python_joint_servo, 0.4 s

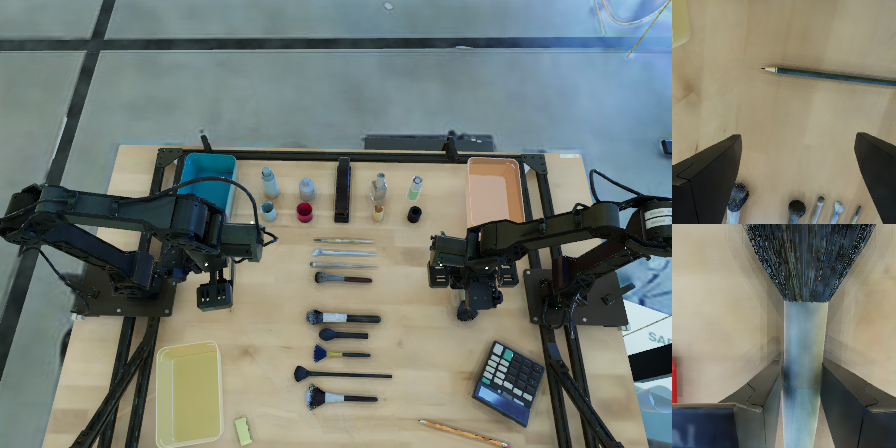R joints -7 84 35 -40 0 -100, 29 -262 17, 0 -1 -100, -3 100 -1, 19. L joints -1 74 63 -78 0 169, -6 255 167, 0 0 -100, 99 17 0, 60. Camera -297 22 1046, 41 1 -91, 2 -100 0
right.servo_j([-0.121, 1.468, 0.610, -0.705, 0.004, -1.741])
right.gripper.move(0.019)
left.servo_j([-0.009, 1.290, 1.097, -1.370, -0.005, 2.951])
left.gripper.move(0.060)

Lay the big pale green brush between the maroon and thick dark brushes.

right.servo_j([-0.119, 1.407, 0.669, -0.824, 0.004, -1.739])
right.gripper.move(0.000)
